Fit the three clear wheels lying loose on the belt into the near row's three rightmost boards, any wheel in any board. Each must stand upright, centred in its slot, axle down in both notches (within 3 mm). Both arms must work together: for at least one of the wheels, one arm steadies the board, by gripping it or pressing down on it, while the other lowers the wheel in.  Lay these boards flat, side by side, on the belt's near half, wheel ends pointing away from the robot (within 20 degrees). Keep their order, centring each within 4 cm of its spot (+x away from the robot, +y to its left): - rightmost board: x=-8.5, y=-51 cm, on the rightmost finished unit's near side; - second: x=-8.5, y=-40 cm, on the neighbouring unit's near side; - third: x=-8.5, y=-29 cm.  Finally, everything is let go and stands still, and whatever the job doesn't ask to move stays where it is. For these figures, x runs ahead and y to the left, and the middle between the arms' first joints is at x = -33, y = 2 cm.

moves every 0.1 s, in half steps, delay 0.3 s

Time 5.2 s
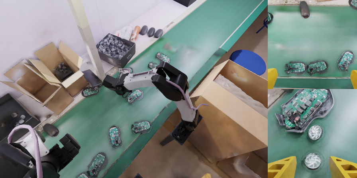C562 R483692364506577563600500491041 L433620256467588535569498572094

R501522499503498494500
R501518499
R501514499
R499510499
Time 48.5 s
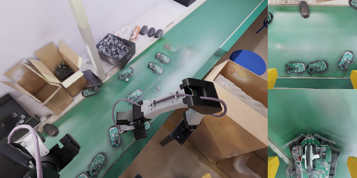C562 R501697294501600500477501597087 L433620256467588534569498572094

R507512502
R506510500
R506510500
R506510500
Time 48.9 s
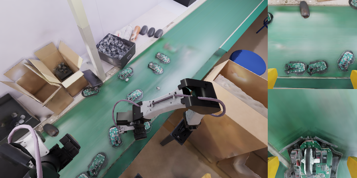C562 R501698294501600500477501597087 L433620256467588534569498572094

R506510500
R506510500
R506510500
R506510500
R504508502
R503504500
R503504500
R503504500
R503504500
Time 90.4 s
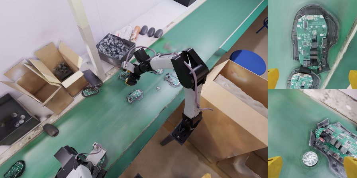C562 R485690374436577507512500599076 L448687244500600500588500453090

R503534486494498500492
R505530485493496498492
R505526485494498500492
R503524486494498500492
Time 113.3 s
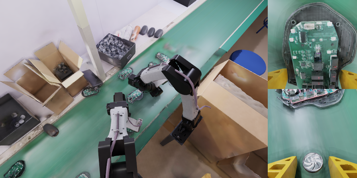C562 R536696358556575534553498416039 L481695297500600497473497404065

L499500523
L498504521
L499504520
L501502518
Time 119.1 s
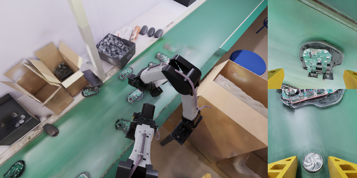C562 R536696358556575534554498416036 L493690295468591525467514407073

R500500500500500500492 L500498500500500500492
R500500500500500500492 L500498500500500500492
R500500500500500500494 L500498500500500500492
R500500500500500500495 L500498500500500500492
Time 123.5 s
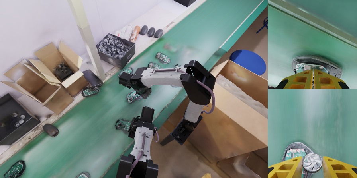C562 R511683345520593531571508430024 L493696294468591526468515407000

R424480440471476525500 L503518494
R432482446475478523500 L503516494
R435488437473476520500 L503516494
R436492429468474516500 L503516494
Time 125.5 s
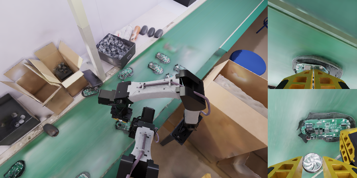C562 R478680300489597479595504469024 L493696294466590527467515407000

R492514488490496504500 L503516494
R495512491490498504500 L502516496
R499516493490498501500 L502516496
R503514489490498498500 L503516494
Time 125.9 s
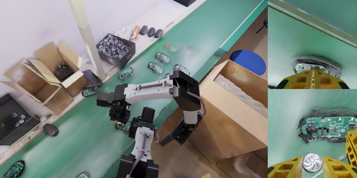C562 R476683299488596476596505472024 L493696294466590527467515407000

R504518493490498498500 L503516494
R504518496490498498500 L502516496
R504514496489500500500 L502516496
R506512495490500498500 L503516494
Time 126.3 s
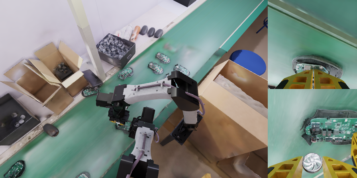C562 R475684299488596476596505473024 L493696294466590527467515407000

R506508492492500500500 L503516494
R506508489492500500500 L502516496
R506506492492500500500 L502516496
R507506490490500498500 L502516496
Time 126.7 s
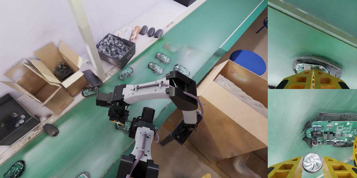C562 R475685299488596476596505473024 L493696294466590527467515407000

R507506490490500498500 L503516494
R507506490490500498500 L502516496
R507506490490500498500 L502516496
R507506490490500498500 L503516494
R507506490492500500500 L502516496
R506504495 L502516496
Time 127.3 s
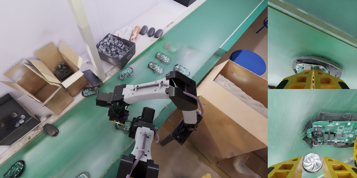C562 R474685299487596475596506473024 L493696294466590527467515407000

L502516496
L503516494
L503516494
L502516496
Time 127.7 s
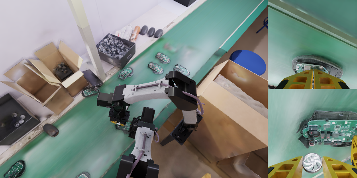C562 R476686298489595472596504473024 L493696294466590527467515407000

L502516496
L503516494
L502516496
R497502503 L502516496
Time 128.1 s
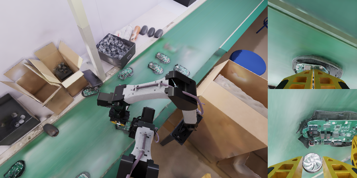C562 R476686298488595471596504473024 L493696294466590527467515407000

R494508505501500499500 L503516494
R494514505 L503516494
R494522505 L502516496
R494524505502500496500 L502516496
R498524504 L503516494
R498518504 L503516494
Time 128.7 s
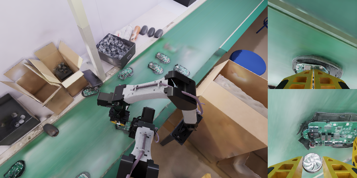C562 R475688298488595471596504473024 L493696294466590527467515407000

R497516503 L502516496
R500520503502500496500 L503516494
R503520503 L503516494
R503518503 L503516494
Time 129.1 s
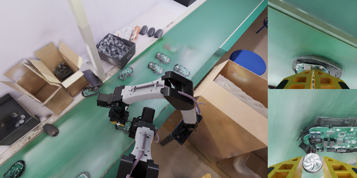C562 R475690299489595471596503473024 L493696294466590527467515407000

R503516503 L503516494
R503514503 L502516496
R504512502 L502516496
R503510503 L503516494
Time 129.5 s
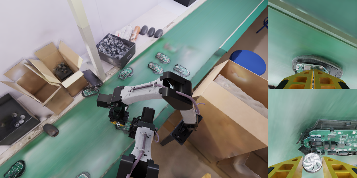C562 R474691299489595471596503473024 L493696294466590527467515407000

R503510503 L503516494
R503510503 L502516496
R503510503 L502516496
R503510503 L503516494
R503510503 L503516494
R501508501 L502516496
R501506501 L503516494
R500506503 L503516494
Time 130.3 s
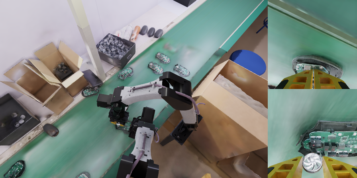C562 R475692299490595471596502473024 L493696294466590527467515407000

R500506503 L502516496
R501506501 L502516496
R501506501 L503516494
R500504503 L503516494
R500504503 L502516496
R500504503 L502516496
R500504503 L503516494
R500504503 L503516494
R500504503 L502516496
L503516494
L503516494
L502516496
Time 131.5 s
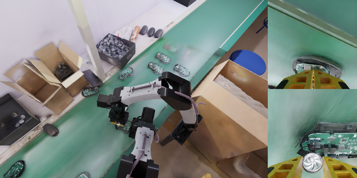C562 R475693299491595471596501473024 L493696294466590527467515407000

R500500503 L502516496
R500500506501502499500 L503516494
R500500506 L503516494
R501502504 L503516494
R500502503500500497500 L503516494
R501506501 L503516494
R500508503 L503516494
R500506503500500497500 L502516496
R501506501 L503516494
R501508501 L503516494
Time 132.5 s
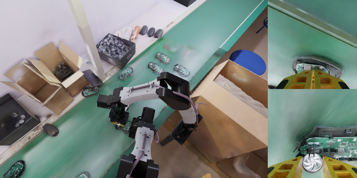C562 R475694299492595471596499472024 L493696294466590527467515407000

R500508503 L503516494
R503508500 L502516496
R501504501 L502516493
R501500501 L503516494
L503516494
L503516494
L503516494
L503516494
L503516494
L503516494
L503516494
L503516494
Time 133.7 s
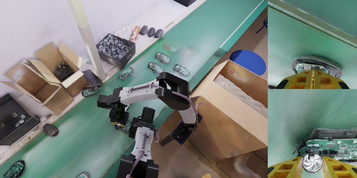C562 R475695299493595471596499472024 L493696294466590527467515407000

L503516494
L503516494
L502516496
L503516494
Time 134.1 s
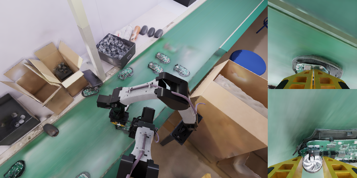C562 R475695299493595471596499472024 L493696294466590527467515407000

L503516494
R497496500501500501514 L503516494
R496492501500500503507 L503516494
R496488501501500504500 L502516496
R494484500 L503516494
R489470500501500510500 L504492504504500496500
R484456501502500514500 L507468513513500493500
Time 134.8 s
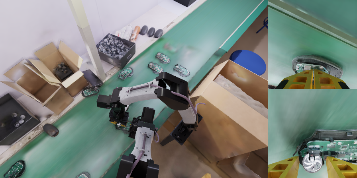C562 R475695299493595471596498472031 L493696294466590527467515407000

R482442501502500520500 L505458485507500496500
R479430501504500524500 L503448456500500497500
R479428501504500524500 L503448442496500498500
R490440501510500510500 L489456442499490499500
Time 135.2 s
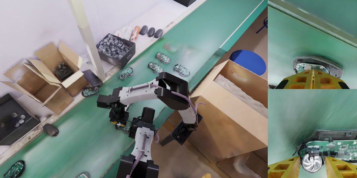C562 R475694300492596471596499472031 L493694294467590528467517407000

R497454503517500501500 L474462440500480497500
R494460503518500499500 L469466447503476497500
R493462501524500496500 L456468451506468497500
R496464498526502492500 L441470452506460497500
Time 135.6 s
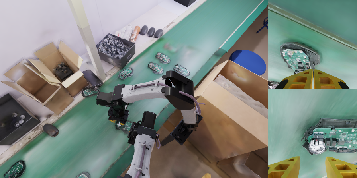C562 R475688301490596475596503472031 L492688282466591522470512405000

R493472498523502495500 L447476462504466499500
R496480501523504492500 L447476462506464500500
R501486501526504487500 L442476453506462500500
R499488499522504491500 L447478459506466500500
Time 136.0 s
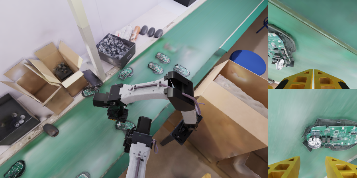C562 R475682302494599486596502474031 L485685274463592516485512402000

R492492497516462499500 L446474460507466502500
R493494498508422503500 L441476454504462502500
R496496496506418503500 L449478457503468503500
R496496493503400503500 L446476457506468503500
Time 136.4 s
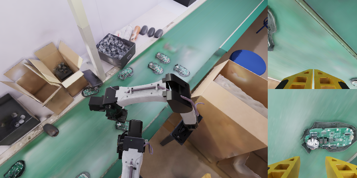C562 R476681303502600496597497475031 L477683268461592511503513401000

R496496490500384503500 L441476449503464503500
R495496489500400503500 L450478456503470503500
R495496489500390503500 L449478457503468503500
R495496489500380503500 L442478447503464503500
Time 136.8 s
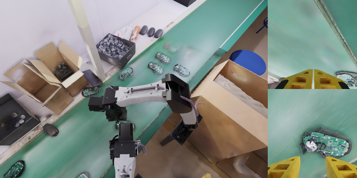C562 R475681303502600498598498520031 L469681260460592503522513403000

R495496489500398503500 L452480455503470503500
R495496489500390503500 L453480456501474501500
R495496489500386503500 L455480455499474501500
R493496487500396503500 L459480459499478501500
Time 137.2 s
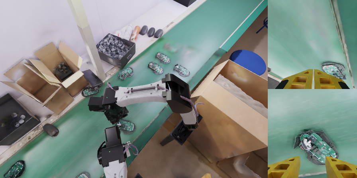C562 R475681303503600498575499566031 L460678253460591497540515410000

R498510486500428503500 L471480475501486501500
R501522483500458503500 L478480485503492503500
R506530480500478500500 L480478491503494503500
R515534481499488499500 L482478492503496503500
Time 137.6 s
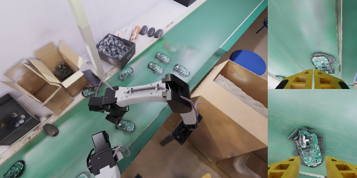C562 R475681303503600499537500593031 L455678247461591489553512416000

R513530482499492499500 L486478497
R513528482497494497500 L489478500
R510524482 L491478503506500503500
R510526482 L491480503506500503500
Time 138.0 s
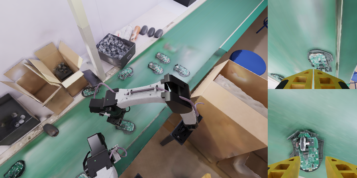C562 R475685303502600500530500595031 L453678245462591487555512417000

R512528481 L491480503506500503500
R512522481 L491480503
R510516482 L491480503
R508512482 L491480503
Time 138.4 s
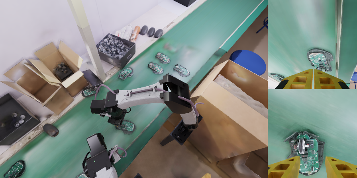C562 R476687303502600500530500595031 L453678245461591487555512417000

R508512482 L491480503
R508512482 L491480503
R508512482 L494482505
R508510482 L496488507
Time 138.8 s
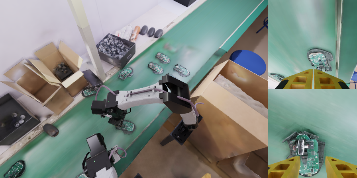C562 R476688303503600500530500596031 L453677244461591487555512417000

R508510482 L498494504
R506508486 L499496501
R506506489 L499496501
R506506489 L499496501
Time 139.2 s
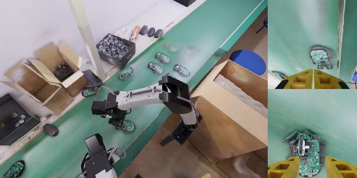C562 R477689302503600500529500596031 L452676245460591489555514418000

R506506489 L500496503
R503504489 L500496503
R503504489 L500496503
R503504489 L500496503
R503504489 L500496503
R503504489
R503504489
R505504490
R502502493
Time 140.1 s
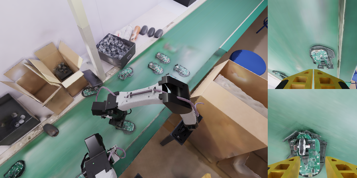C562 R477689302503600500529499596031 L452675245460591489555514417000

R502500496
R500498497
hold
R500498497
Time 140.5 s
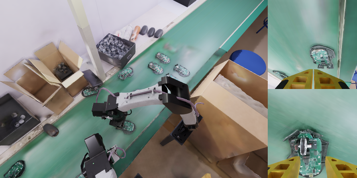C562 R478690301504600500528499596031 L452675245460591489555514418000

hold
R500498497
hold
R500498497
R500498497
R499496496
R500500494499500501540
R502502490499500501540
R505506487499498501536
R506506486499498501518
R506508486499498501509
R503508486
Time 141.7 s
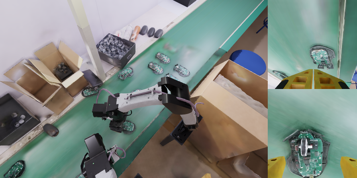C562 R478691300504600500527499596079 L452675245460591489555514418000

R502512490
R502516493
R502514496
R503514497
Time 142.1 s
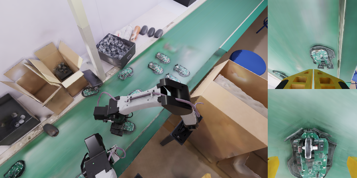C562 R479694298504600500525500597087 L452675245460591489555514418000

R500516497
R503518497
R503518497
R504520499
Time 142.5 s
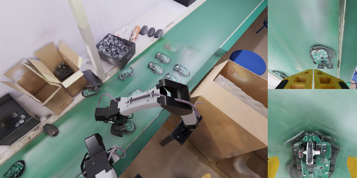C562 R479696298502600500525500597087 L452675245460591489555514418000

R503520497
R503514497
R503510497
R503506497
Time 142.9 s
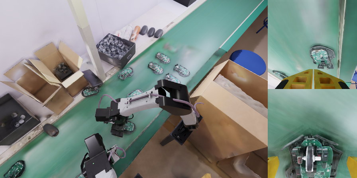C562 R479698298502600500525500597087 L452675245460591489555514418000

R503506497
R503506497
R501504499
R501504499
R500504497
R501504499
R501504499
R501504499
R501504499
R501504499
R499498499500502500495
R499492499500502503495
R497492500500502503492
R497492500500502503492
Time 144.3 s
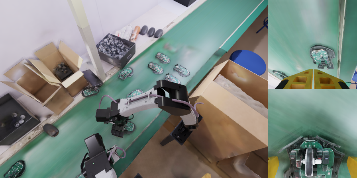C562 R479699298503600499526500597086 L452675245460591489555514418000

R497492500501500501492
R497492500501500501492
R497492500501500501492
R497492500500500503492
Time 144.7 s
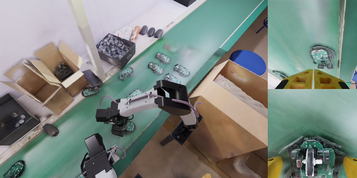C562 R479699298503600499526500596075 L452675245460591489555514418000

R496472501500500503492
R494452500501500501492
R497424508501502504495
R488398517501504510495
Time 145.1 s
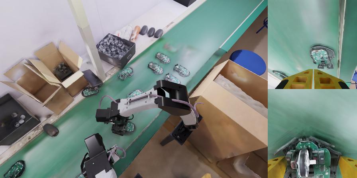C562 R479699298503600499526500596066 L452675245460591489555514418000

R499404537501508516506
R513422554502512520500
R535446569502514514500
R557468572501514507500
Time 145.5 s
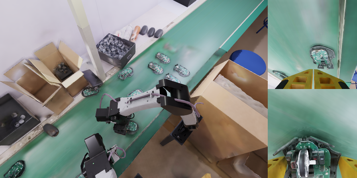C562 R483692298508600499527499596066 L452675245460591489555514418000

R557478570503512506500
R557478570503510509500
R535476549503506509500
R537478551503506509500
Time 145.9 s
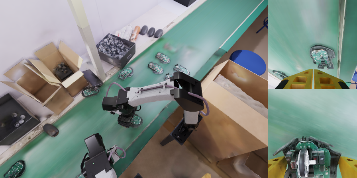C562 R491688308506600498536500593066 L452675245460591489555514418000

R544482555503506509500
R557482567503510506500
R538480552504506507500
R537480551504504507500
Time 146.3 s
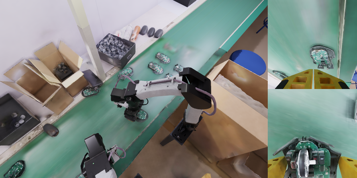C562 R500688316505600498542500591066 L452675245460591489555514418000

R546484555504504507500
R557484567504508507500
R539482551504504507500
R538482549504504507500
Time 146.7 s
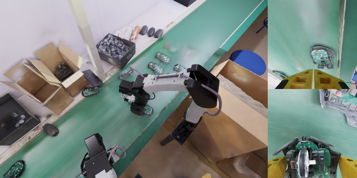C562 R508688324505600497548500588066 L452675245460591489555514418000

R545484554504504507500
R559486565505508506500
R541486549505504506500
R541486549505502506500
